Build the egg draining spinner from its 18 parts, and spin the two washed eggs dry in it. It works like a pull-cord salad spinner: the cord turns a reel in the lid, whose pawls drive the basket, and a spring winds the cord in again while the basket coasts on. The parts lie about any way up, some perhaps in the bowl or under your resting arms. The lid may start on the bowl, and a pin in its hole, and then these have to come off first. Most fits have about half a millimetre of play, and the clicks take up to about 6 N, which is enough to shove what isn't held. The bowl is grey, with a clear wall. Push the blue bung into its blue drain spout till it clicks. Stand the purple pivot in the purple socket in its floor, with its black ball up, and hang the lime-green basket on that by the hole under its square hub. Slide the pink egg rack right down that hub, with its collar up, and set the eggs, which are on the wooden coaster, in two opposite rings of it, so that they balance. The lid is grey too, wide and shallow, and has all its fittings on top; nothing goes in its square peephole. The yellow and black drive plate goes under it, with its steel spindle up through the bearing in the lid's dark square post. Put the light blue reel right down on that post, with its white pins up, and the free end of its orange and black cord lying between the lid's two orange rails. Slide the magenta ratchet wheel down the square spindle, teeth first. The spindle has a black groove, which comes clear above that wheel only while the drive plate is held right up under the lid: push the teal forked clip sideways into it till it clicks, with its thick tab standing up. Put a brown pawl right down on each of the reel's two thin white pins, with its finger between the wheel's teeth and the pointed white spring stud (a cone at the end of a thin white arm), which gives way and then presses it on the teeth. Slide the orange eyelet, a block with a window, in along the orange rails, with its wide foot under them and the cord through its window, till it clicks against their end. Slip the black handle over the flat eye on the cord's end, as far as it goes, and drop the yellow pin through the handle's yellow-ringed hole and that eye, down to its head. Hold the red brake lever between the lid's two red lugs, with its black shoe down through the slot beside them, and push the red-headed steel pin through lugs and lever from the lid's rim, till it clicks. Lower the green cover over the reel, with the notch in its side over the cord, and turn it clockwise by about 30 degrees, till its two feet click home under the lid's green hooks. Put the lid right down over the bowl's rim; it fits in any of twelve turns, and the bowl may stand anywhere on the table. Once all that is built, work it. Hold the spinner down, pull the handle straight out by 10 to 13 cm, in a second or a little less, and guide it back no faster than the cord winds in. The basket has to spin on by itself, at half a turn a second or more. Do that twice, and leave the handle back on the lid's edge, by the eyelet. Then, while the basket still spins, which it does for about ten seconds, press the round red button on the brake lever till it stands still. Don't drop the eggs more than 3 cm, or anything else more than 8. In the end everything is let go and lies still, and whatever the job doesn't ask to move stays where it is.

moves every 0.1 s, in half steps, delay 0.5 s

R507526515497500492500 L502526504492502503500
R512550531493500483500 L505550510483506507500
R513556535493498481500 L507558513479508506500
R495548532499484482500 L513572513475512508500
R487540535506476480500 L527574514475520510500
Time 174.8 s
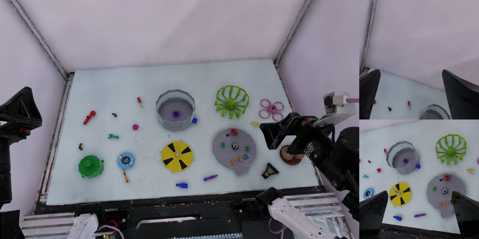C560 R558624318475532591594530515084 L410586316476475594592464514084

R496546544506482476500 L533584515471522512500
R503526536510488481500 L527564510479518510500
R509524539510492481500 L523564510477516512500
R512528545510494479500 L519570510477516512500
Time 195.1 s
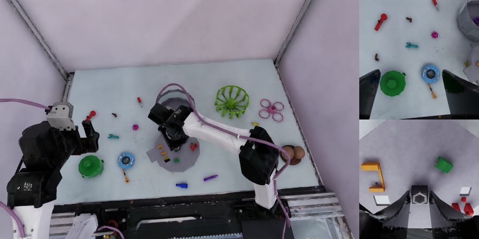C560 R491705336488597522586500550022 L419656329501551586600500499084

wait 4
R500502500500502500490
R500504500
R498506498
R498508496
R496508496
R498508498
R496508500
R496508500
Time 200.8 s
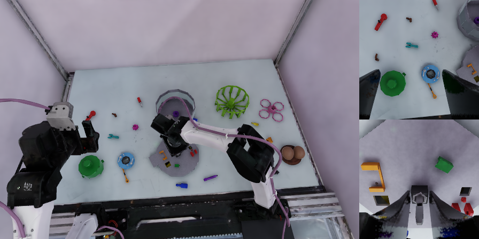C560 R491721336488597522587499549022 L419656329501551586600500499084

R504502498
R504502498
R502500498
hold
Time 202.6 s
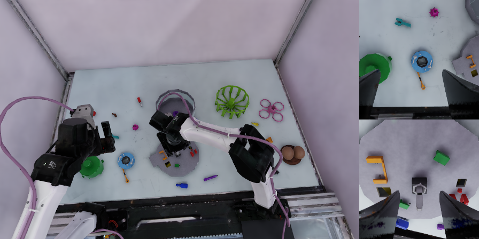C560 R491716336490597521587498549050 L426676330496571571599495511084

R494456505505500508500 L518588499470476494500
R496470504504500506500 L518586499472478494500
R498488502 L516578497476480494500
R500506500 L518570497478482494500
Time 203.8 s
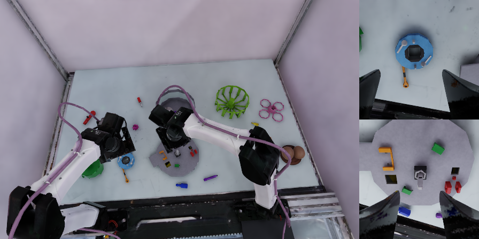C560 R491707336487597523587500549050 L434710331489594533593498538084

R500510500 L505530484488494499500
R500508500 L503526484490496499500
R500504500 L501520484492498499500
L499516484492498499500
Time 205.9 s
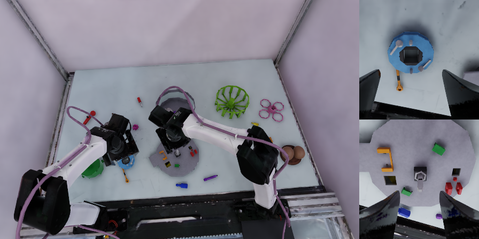C560 R491708336488597522587500549050 L436718329489597523590500543084

L496516522506500498500
L496516520506500498500
L497512518506502498500
L495514516
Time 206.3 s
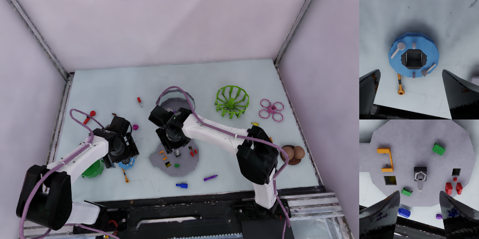C560 R491709336488597522587500549050 L436722328489597521590501543084

L495514518506502498500
L497510518
L497508516
L497502516
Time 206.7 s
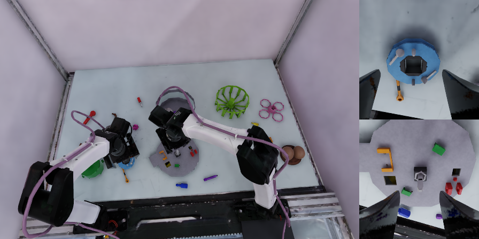C560 R491709336488597522587500549050 L436725329489597521590501544084

L497500514
L497500514
L497500512
L497500512
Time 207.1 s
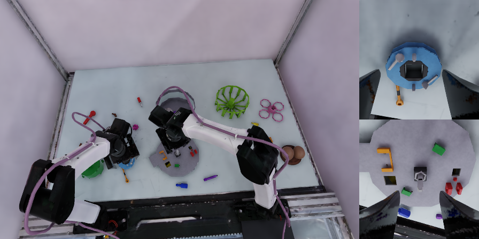C560 R491709336488597522587500549050 L435727329489597521590501544084

L497500508
L498500504
hold
hold
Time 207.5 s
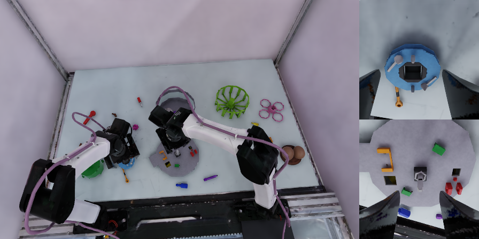C560 R491709336488597522587500549050 L435727330489597522590500544084

L500500500500500500476
L500502498500500500476
L500502498500500500481
L500502498500498500490
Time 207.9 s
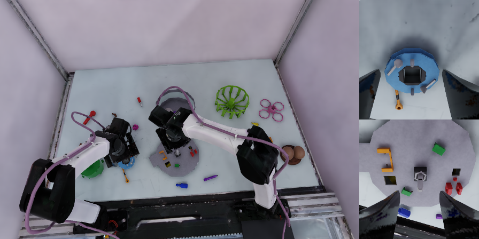C560 R491709336488597522587500549050 L435727331490597524590499543084

L500502498500498500490
L500502498500498500490
R530492504504506500500 L500492498
R558484507506512500500 L500482498
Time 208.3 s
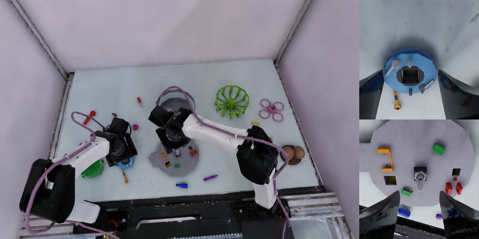C560 R491709336488597522587500549050 L435727331490597524590499543071

R560480507506512500500 L500480498
R567458517512516505500 L502468498500500500490
R566450523515518507500 L506456498
R585456517514520503500 L510444501500502500490
R563466515512516501500 L509446509
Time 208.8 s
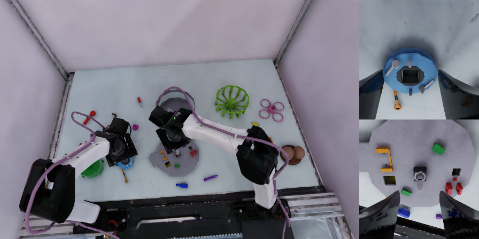C560 R492710335490597521587499548050 L435727331490597524590499543071

R563466517512516501500 L523450510504512498490
R569470516512516501500 L534458507504522500490
R587470511512518499500 L544460506502530500490
R569470514512514499500 L535462509504526498490
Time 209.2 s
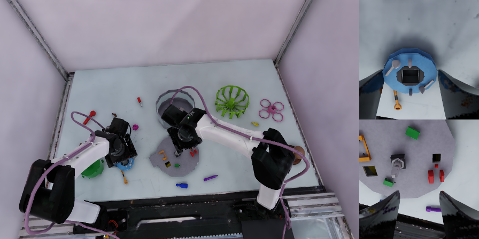C560 R503707336490597523591499542050 L435726330489597521590501543071

R567464515514514499500 L535464509504526498490
R573468514510514497500 L540468507502530498490
R592474509508516495500 L550464508502536500490
R576476508508512495500 L541468509502530498490
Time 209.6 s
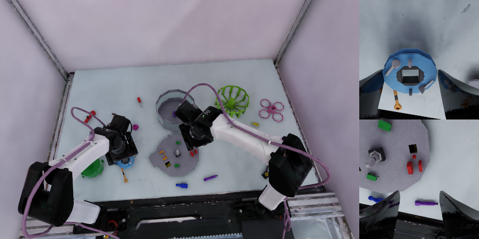C560 R513703337491596527594499535050 L437722330490597522592501539071

R578474504508512495500 L539470509502528500490
R580474502506510495500 L538474505500530500490
R596474502506514495500 L548472506500536500490
R578478500504510494500 L542472507500530498490
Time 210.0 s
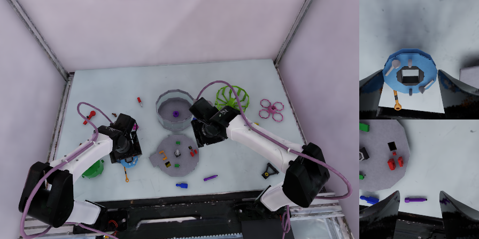C560 R523699339491594532596500526050 L442719331493597524596500527071

R574476498504508494500 L542472505500530500490
R575478496502508494500 L542472505500530500490
R591478497502512494500 L550470504500536500490
R573482494500510494500 L540474505502528498490
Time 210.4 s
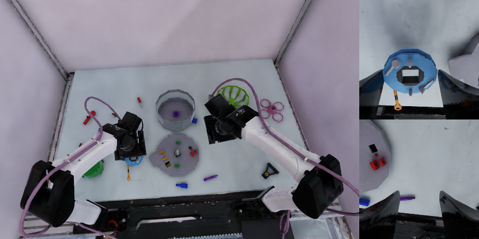C560 R534695340493593537598500518050 L447717332497597525599500514071

R569480492502506496500 L540472505502530498490
R569482494500506496500 L540472503502532500490
R585478495502510498500 L552468506502536500490
R567482495500508498500 L544472506502530498490
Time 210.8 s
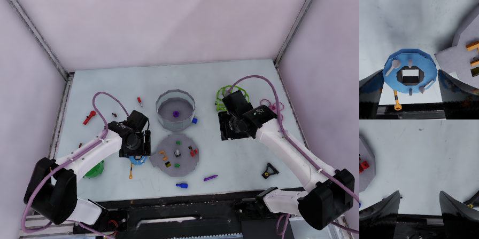C560 R545691342497591541600499510050 L452715332500597525600500500071

R561480493502504498500 L542472505500530498490
R563478495502504498500 L540472503500530500490
R578472498504508500500 L550468504500536500490
R562474499504506500500 L544472504502530498490
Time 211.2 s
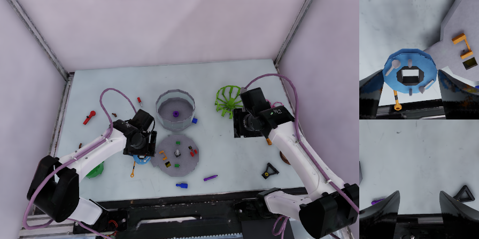C560 R557688343501590544600498501050 L457714333503597525599500487071

R558468501506502500500 L544472502500532498490
R558462507508502501500 L544472502500534500490
R567456509510504501500 L552468504500536498490
R567454511510506499500 L564464503500544498490
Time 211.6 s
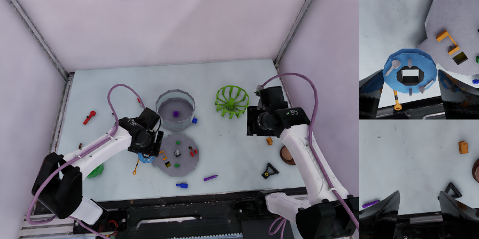C560 R568685343504589545600498493050 L463712334506597525597500475071

R553460510508502499500 L568462500500550498490
R529470508 L574460500500556498490
R513480507 L576460498500560498490
R502488506500494502500 L574460498500560498490
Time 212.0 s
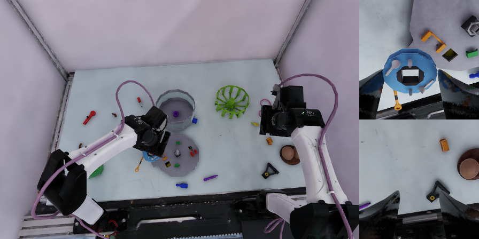C560 R579683342507589546599499486050 L468710334509597523592500461071

R497490508500494502500 L573460496500560500490
R499488508 L571464496500558500490
R501490508 L563468493498556500490
R500492504 L547474492498546500490
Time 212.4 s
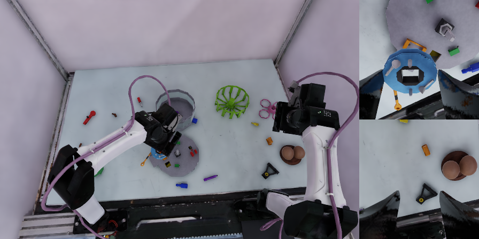C560 R588679343511586549598499480050 L478707336515597521582500442071

L533488491498534500490
L523498490498522498490
L521502490498516498490
L521504492498512496490
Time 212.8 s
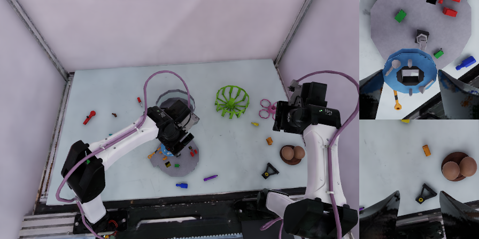C560 R588678344509587549598499482050 L488703337520596517564500423071

L519506491500510496490
L519508493500508496490
L519512493500506496490
L518508495500506494490
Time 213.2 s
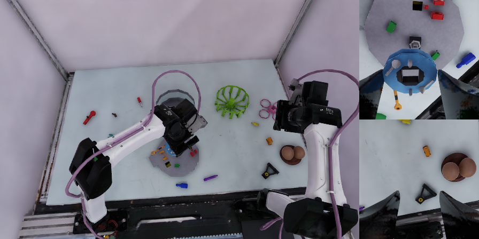C560 R588678344509587549599500483050 L492704337521597513553500415071

L518504495500506494490
L516498495500506494490
L518494497500506494490
L516492495500506496490
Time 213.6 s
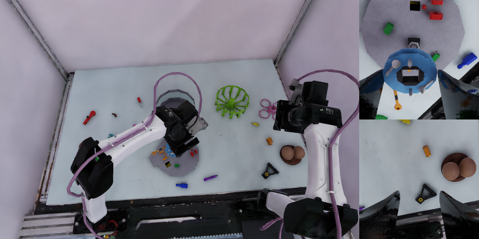C560 R588678344509587549599500483050 L492706336521597512551500414071

L516492495500506496490
L514492495500504496490
L512492497
L510492501
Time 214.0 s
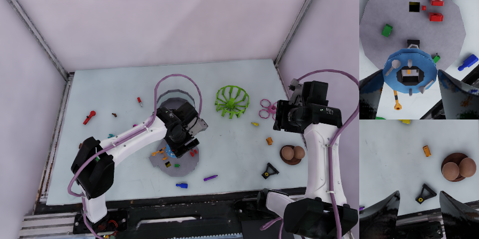C560 R588678344509587549599500483050 L492707336521597512551500414071

L506492504
L505492506
L504494504
hold
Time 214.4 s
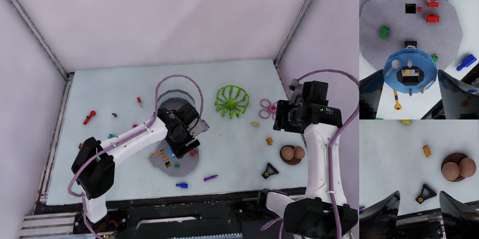C560 R588678344509587549599500483050 L494707335522597511549499413071

hold
hold
hold
L496508502
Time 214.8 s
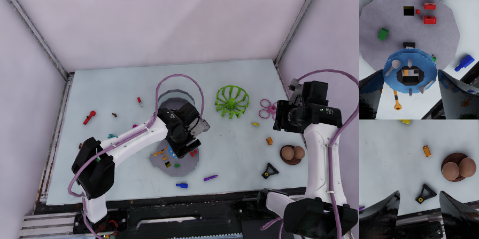C560 R588678344509587549599500483050 L495706336523597512549499413071

L496512506
L494514505
L494520505
L492524505498498500490
L490522503
L488528503
L490528503498498500490
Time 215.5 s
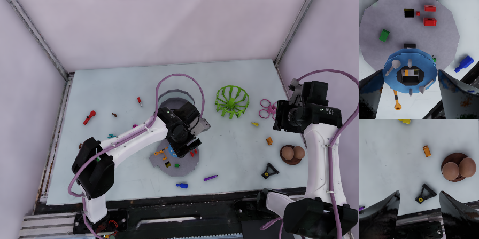C560 R588678344509587549599500483050 L495706336524596512549499413071

L490524503
L488526501
L490524501
L490526501
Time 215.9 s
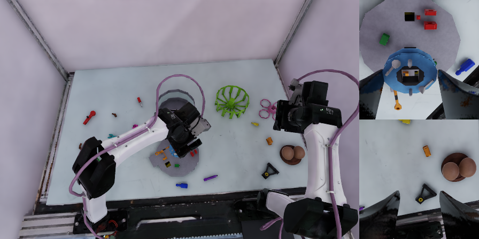C560 R588678344509587549599500483050 L496708337525596513548499412071

L488526501
L488528501
L488528501
L488528501
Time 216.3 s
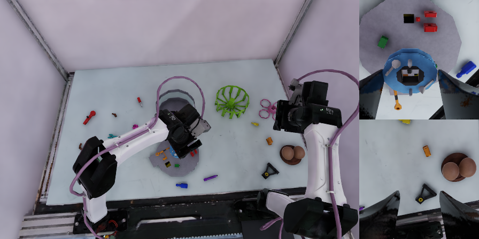C560 R588678344509587549599500483050 L496710337525596513548499412071

L488528501
L488526501
L488526501
L488522501
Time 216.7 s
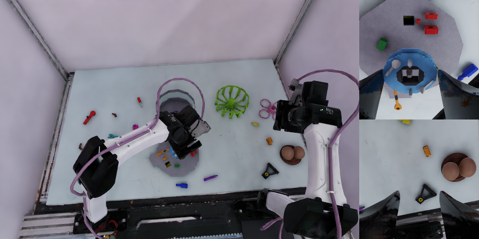C560 R588678344509587549599500483050 L496712337525596513548499412071

L488518501
L486516501
L486514501
L486514499
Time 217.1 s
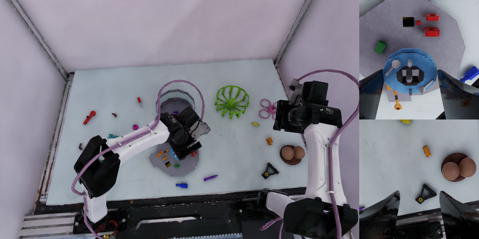C560 R588678344509587549599500483050 L496714337525596513548499412071

L486514499
L486512499
L492506499
hold
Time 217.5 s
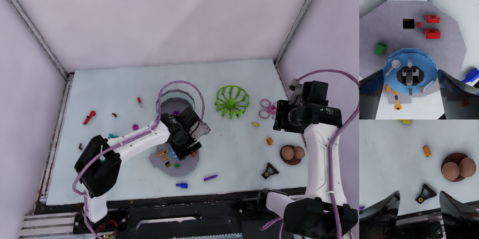C560 R588678344509587549599500483050 L496715337526596513548499412071

hold
hold
hold
L500502500
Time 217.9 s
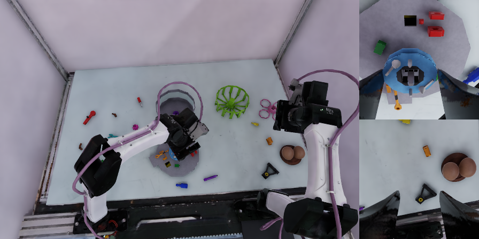C560 R588678344509587549599500483050 L495717337524596512549498413071

L500504500
L500506500
L500508500
L500508500
L500508500
L502510498
L504510496500502500490
L504510496
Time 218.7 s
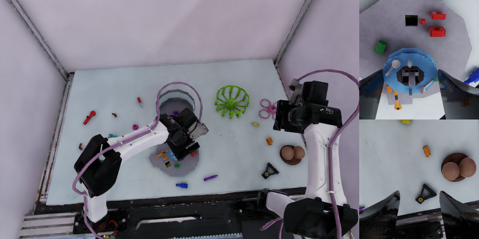C560 R588678344509587549599500483050 L494717337525596512549498413071

L502510496
L502510498
L500510500
L502508500
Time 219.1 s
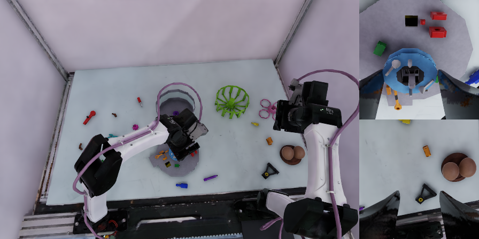C560 R588678344509587549599500483050 L494718337525596512549498413071

L502504500
hold
hold
L500508500
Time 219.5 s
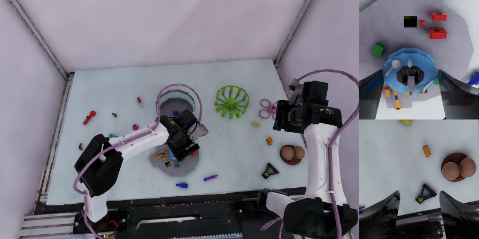C560 R588678344509587549599500483050 L494719337525596512549498413071

L500514500
L500516500
L502516502
L502512502
L502510502
L500510500
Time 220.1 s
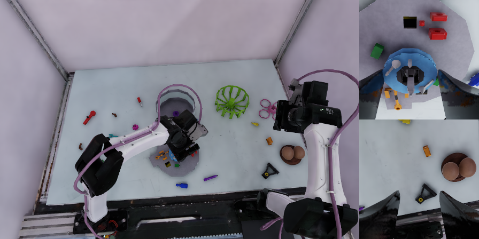C560 R588678344509587549599500483050 L495720336525596512549498413071

L500512500
L500500500
hold
L500498500
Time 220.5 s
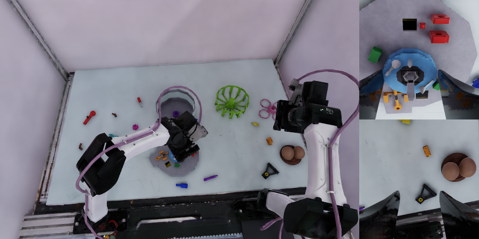C560 R588678344509587549599500483050 L495722336525596511549498413071

L500496500
L500494500
L500492500
L500490500
L500490498
L500490500500500500514
L500492500500500500514
L500492500500500500512
L500492500
L500492500
L500492500
L500492500
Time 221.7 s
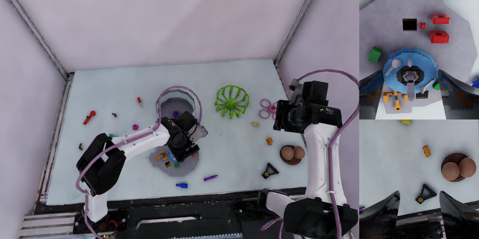C560 R588678344509587549599500483050 L495722336525596511549498413076

L500492500
L500492500
L500494500
L500496500
L500496500
hold
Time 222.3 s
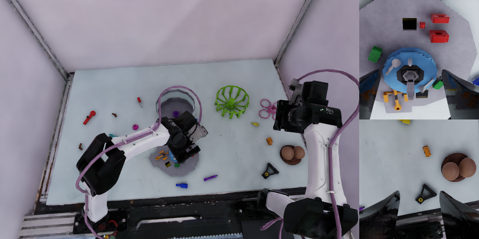C560 R588678344509587549599500483050 L494722336525596511549498413083

hold
hold
hold
hold
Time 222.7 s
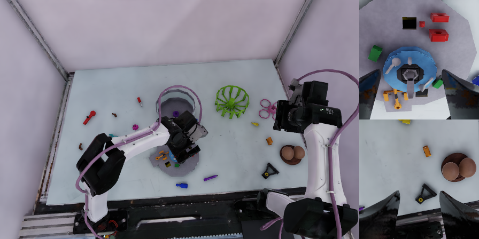C560 R588678344509587549599500483050 L494721336525596511549498413083

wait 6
L500492500
L500480500
L498460502
L496438506
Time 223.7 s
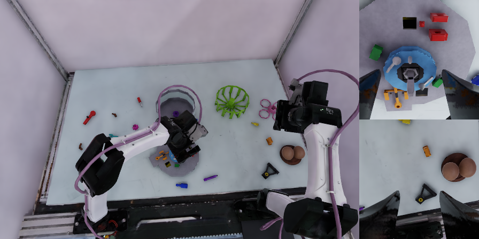C560 R588678344509587549599500483050 L494721336525596511549498413083

L491424507500496500500
L483422509
L452426520498482502500
L423432536496468504500
L404450544494460505486
L404462548496456506486
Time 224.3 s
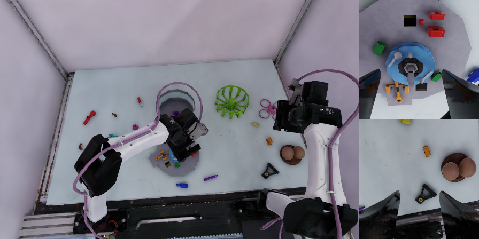C560 R588678344509587549599500483050 L495716337525596512548498412083

L419478540496460506489
L421492540496460506478
L422496542496460504479
L424496546498460504484
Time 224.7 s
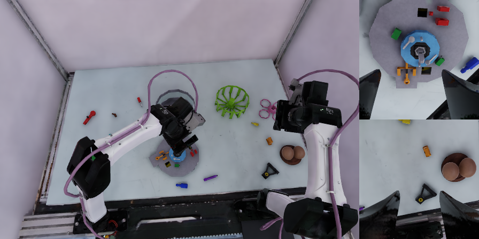C560 R588678344509587549599500483050 L490704341526595515554498416081

L420494550500458504500
L422494552500458504500
L426498548500460504500
L426510548500460504500
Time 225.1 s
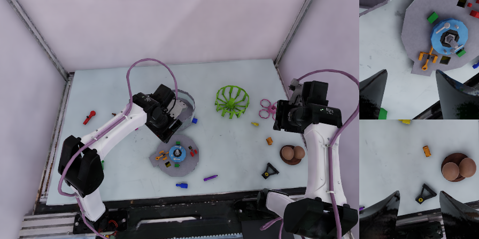C560 R588678344509587549599500483051 L477701348522596517569497428058

L424524548498458504500
L430532545496460506500
L438550545496464506500
L448564544496470506500
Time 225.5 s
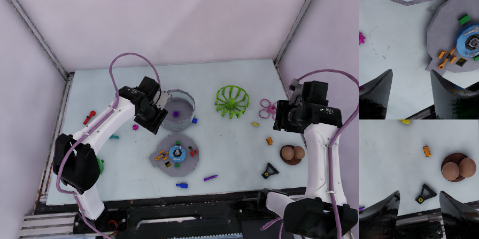C560 R588678344509587549599500483051 L465699356518596521582497442050

L456568543498474504500
L463568535498478504500
L470562528498482504500
L476558522498484504500
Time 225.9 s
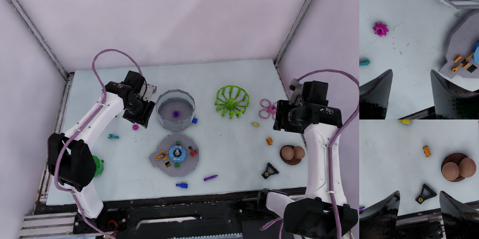C560 R588678344509587549599500483051 L454699362514596524591497458050

L478554520498486504500
L479552516496486504500
L479552514496486504500
L481552513494488504500
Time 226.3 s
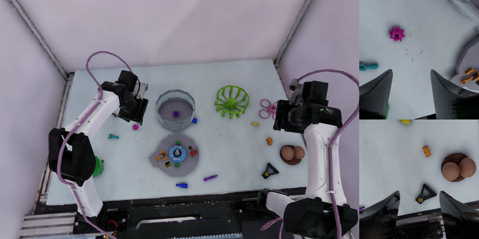C560 R588678344509587549599500483051 L448704366511596526595498468050

L481552511494488505500
L481550511494488505500
L483546509494488505500
L485540507496490504500
